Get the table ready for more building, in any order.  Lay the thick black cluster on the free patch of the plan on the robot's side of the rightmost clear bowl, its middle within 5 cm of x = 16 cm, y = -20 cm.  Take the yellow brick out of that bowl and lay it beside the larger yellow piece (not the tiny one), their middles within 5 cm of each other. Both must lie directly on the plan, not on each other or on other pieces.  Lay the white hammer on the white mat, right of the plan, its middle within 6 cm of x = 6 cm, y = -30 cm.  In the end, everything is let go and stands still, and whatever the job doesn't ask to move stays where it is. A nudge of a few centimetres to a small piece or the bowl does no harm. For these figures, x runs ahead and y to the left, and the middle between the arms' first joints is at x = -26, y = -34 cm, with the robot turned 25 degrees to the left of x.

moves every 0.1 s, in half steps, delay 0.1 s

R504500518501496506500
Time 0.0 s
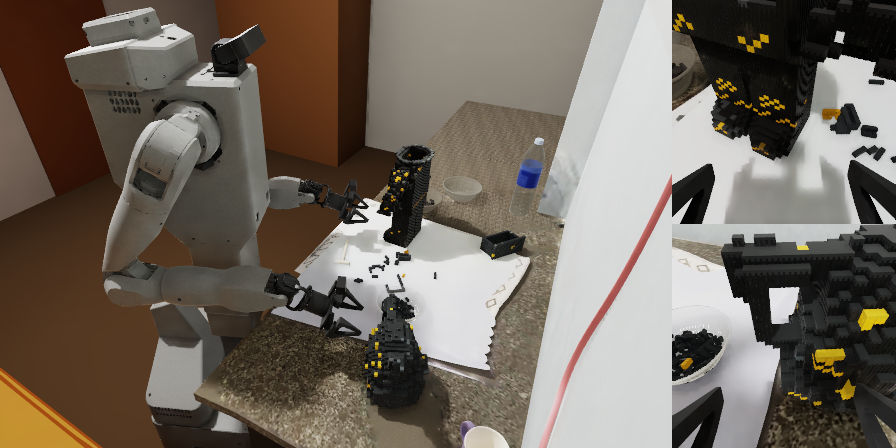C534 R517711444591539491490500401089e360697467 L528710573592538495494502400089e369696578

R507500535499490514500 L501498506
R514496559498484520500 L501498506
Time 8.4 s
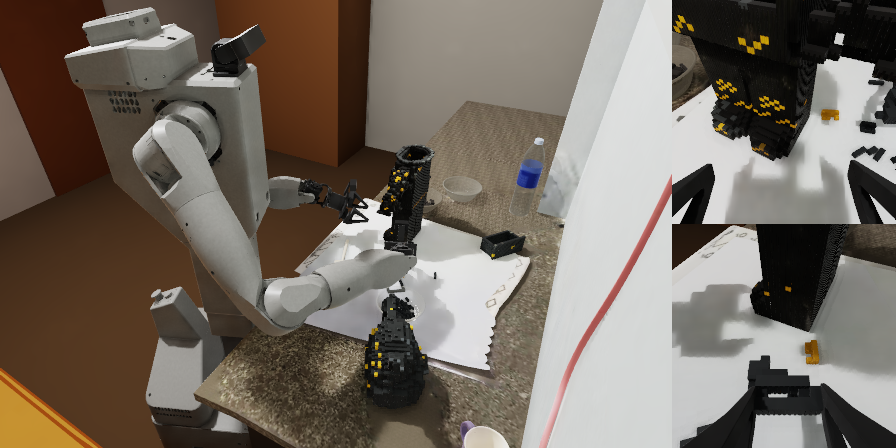C534 R549722531509550586599501489043e463675416 L528710573592538495494502400089e369696578

R456502460502508500490
R441502449502506500490
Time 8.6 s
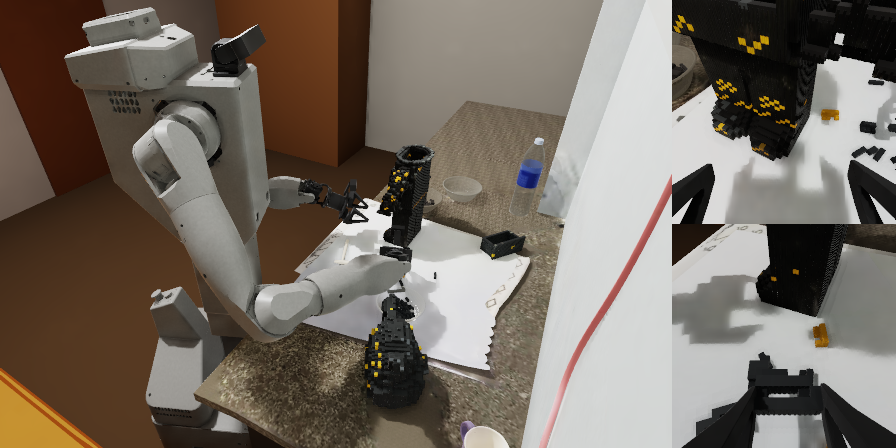C534 R545721530511549586599500487043e458676412 L528710573592538495494502400089e369696578

R467508453500506500490
R463510453498508502490
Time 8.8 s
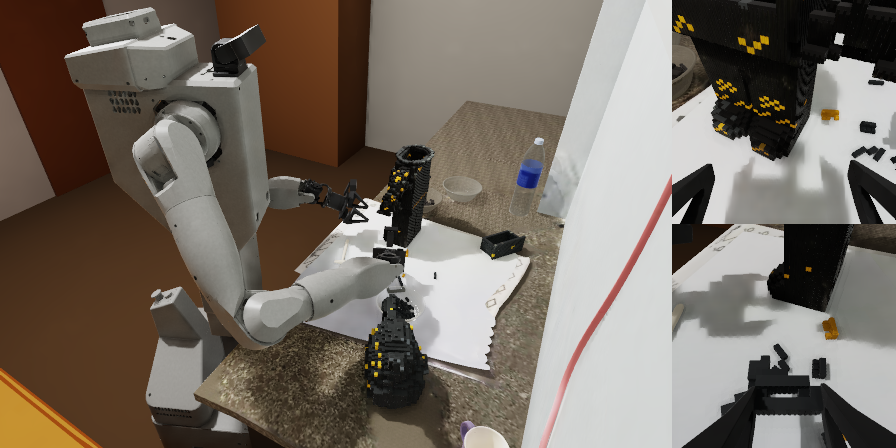C534 R542723523514550585599500484043e454676407 L528710573592538495494502400089e369696578

R455502454500508500490
R445496451502508500490
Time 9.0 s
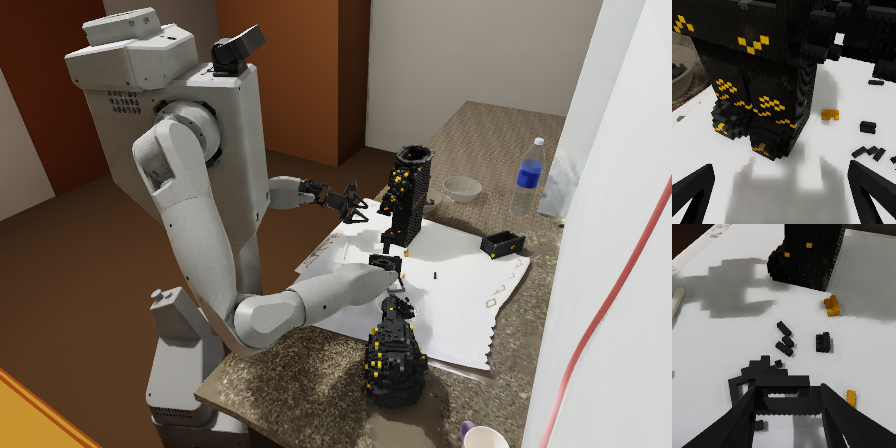C534 R538722521516550585598500481043e449675403 L528710573592538495494502400089e369696578

R464506455500506502490
R462512455500506502490e449498467
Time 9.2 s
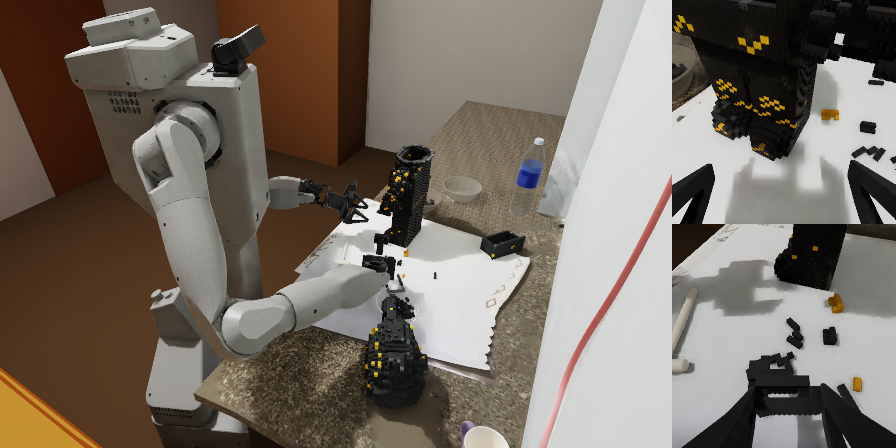C534 R534724514519551584598500478043e444674399 L528710573592538495494502400089e369696578

R456502456502508500490e440494464
R447498449502508500490
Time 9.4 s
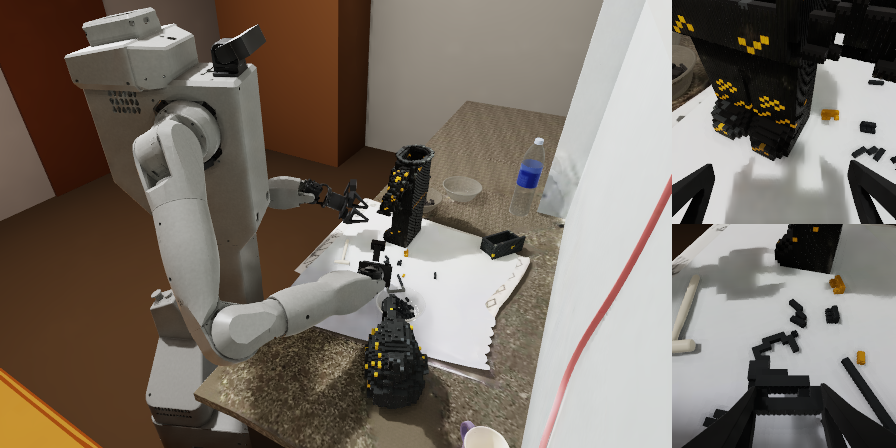C534 R532722511522549585597499475043e439673395 L528710573592538495494502400089e369696578

R456512458
R466524463498506502490
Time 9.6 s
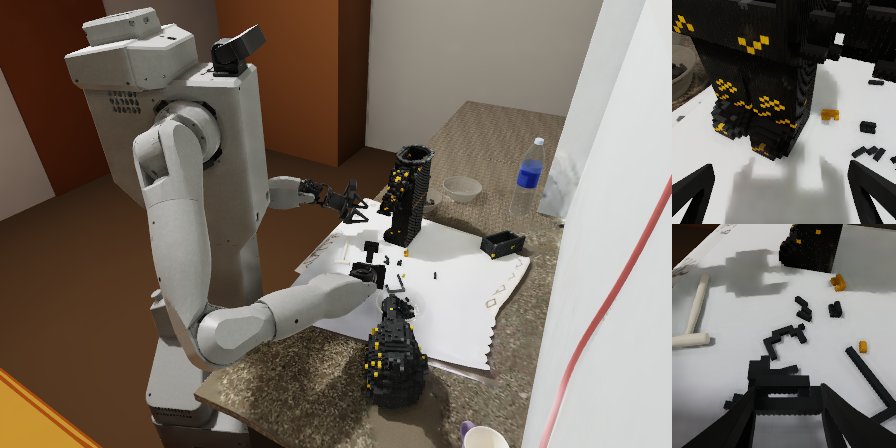C534 R526725506522551583597501474043e435672392 L528710573592538495494502400089e369696578

R471524471502506500490
R467524473502504500490
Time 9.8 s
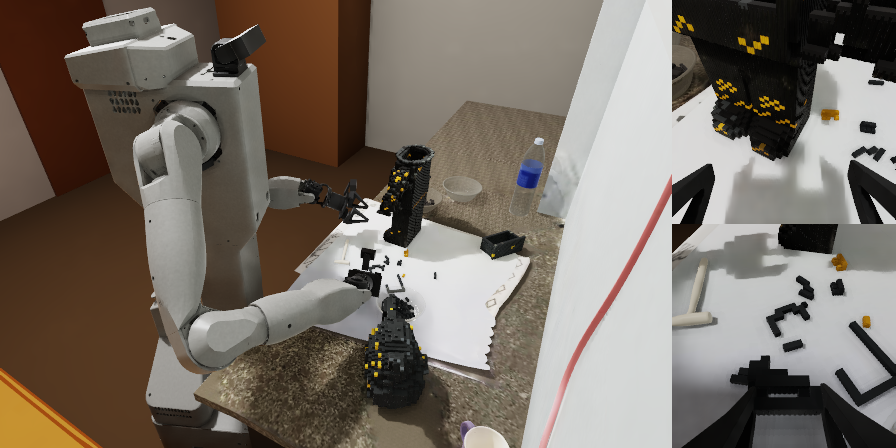C534 R525726504525549583596500472043e431671390 L528710573592538495494502400089e369696578

R469526473
R480518480
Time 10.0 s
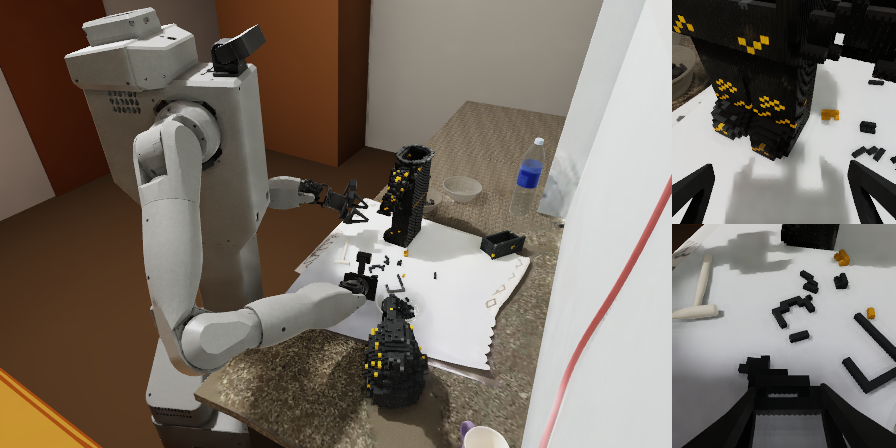C534 R522730501525550583596501470043e429671388 L528710573592538495494502400089e369696578

R491516491
R498516498
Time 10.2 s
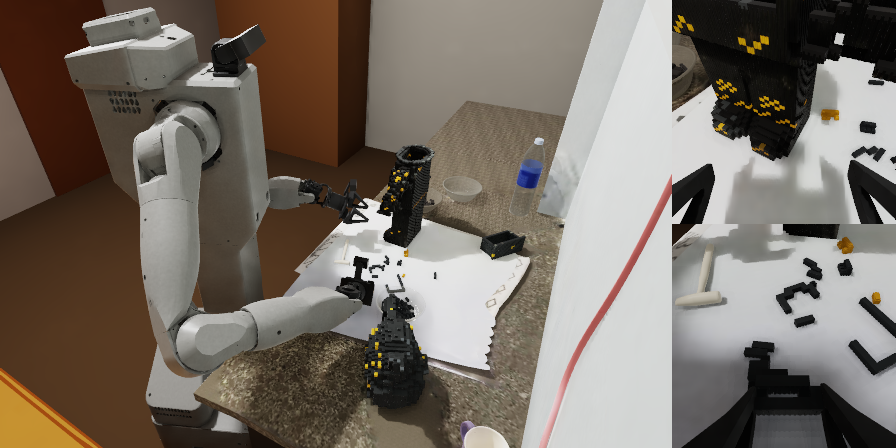C534 R521731499525550583595501470043e428670388 L528710573592538495494502400089e369696578

R498518500e491512509
R496514504e491512509
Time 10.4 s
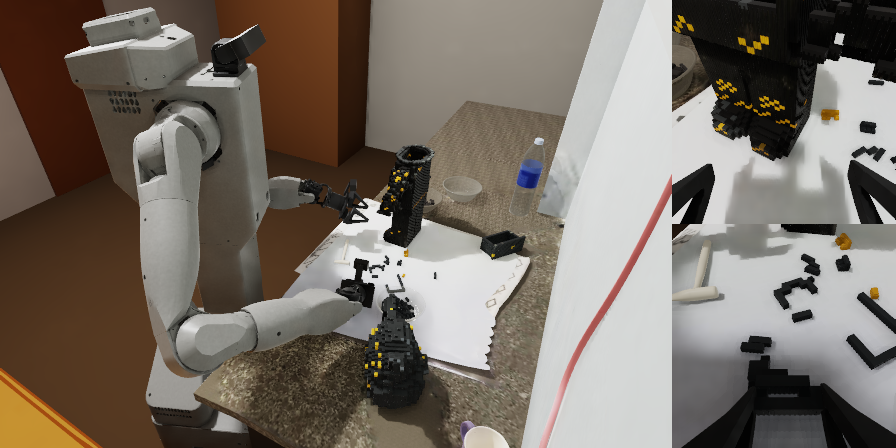C534 R521733499526550582595500470043e427671388 L528710573592538495494502400089e369696578

R493514507
R496514502
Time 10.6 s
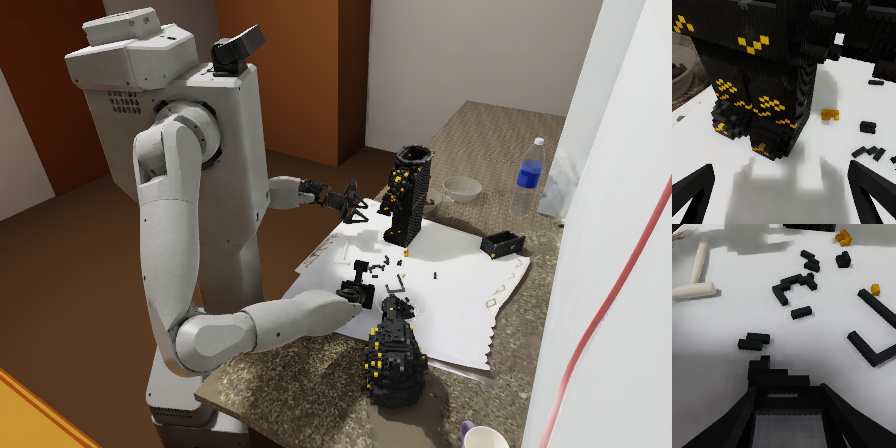C534 R521734499526550583595501470043e427672389 L528710573592538495494502400089e369696578

R498514500
R498508502500502500523
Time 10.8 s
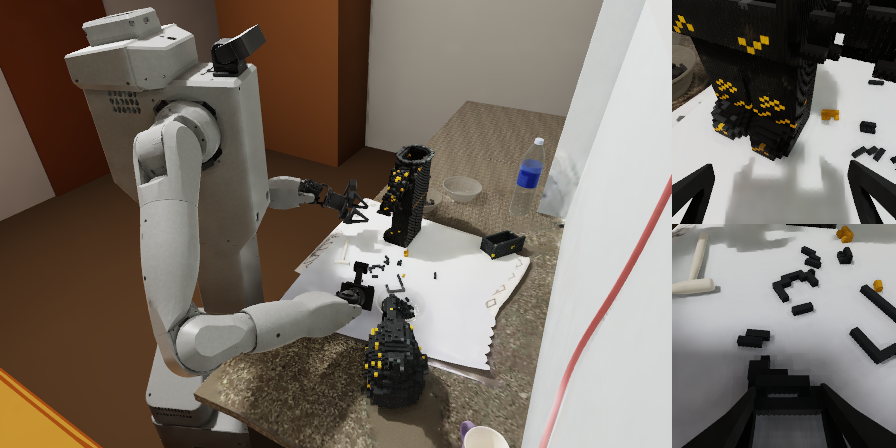C534 R521735498526550583595500470043e427672389 L528710573592538495494502400089e369696578

R494502505502500500523
R494500505502500500516
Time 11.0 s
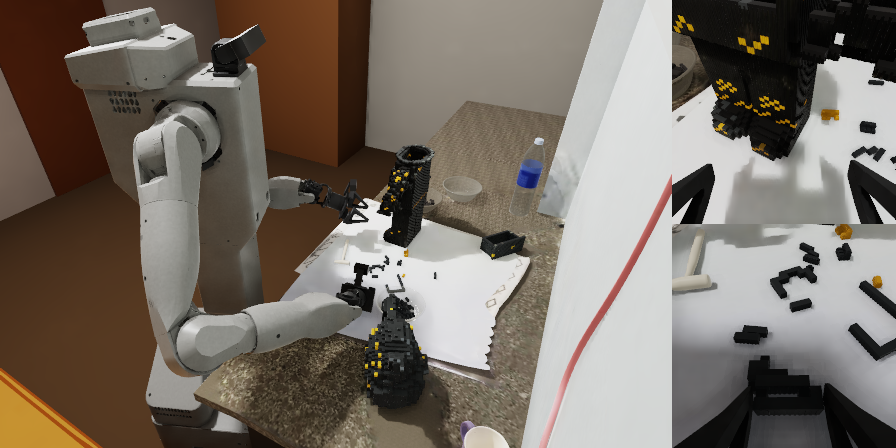C534 R521736498527550582595501469062e426673389 L528710573592538495494502400089e369696578

R496498504
R498498504
